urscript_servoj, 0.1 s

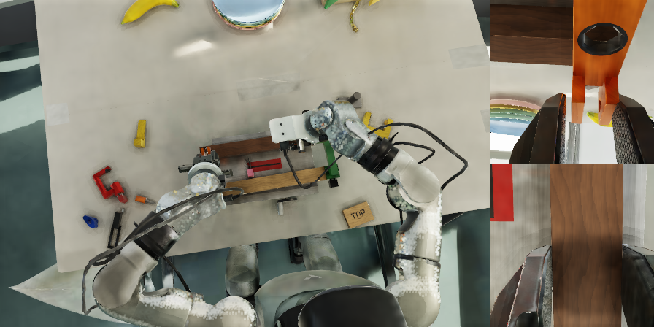R joints -89 -34 74 27 32 35 63, 338 -15 83, -2 42 -91, 100 5 1, 30. L joints -82 85 -76 -24 42 -22 -53, 312 171 127, 61 1 -80, -7 100 -4, 20. Camera 176 101 833, 16 -2 -99, -10 -99 0
servoj([-1.5603, -0.5999, 1.2921, 0.4733, 0.5532, 0.6151, 1.1047]) # right
rq_move(162) # right
servoj([-1.4290, 1.4783, -1.3314, -0.4228, 0.7246, -0.3765, -0.9196]) # left
rq_move(192) # left

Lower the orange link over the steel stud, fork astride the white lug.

rq_move(255) # right
servoj([-1.4306, 1.4803, -1.3270, -0.4277, 0.7279, -0.3618, -0.9258]) # left
rq_move(255) # left
